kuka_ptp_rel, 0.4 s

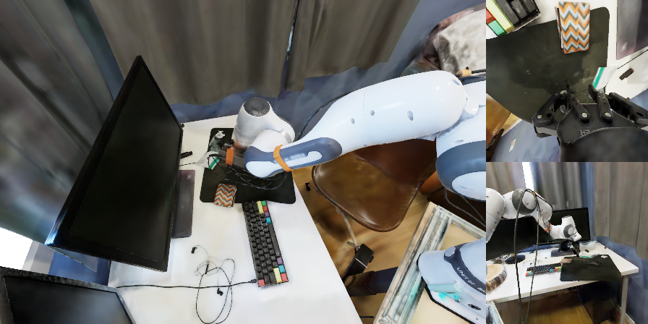R joints 24 44 -11 -88 3 149 78, 752 181 97, 28 -2 -96, 85 46 24, 47. Camera 378 518 746, 43 -43 -79, -71 -71 0

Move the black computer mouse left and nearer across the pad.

PTP_REL {A1 -4.04, A2 6.09, A3 -2.55, A4 10.58, A5 -0.89, A6 -8.13, A7 0.60}
GRIP(83.2)
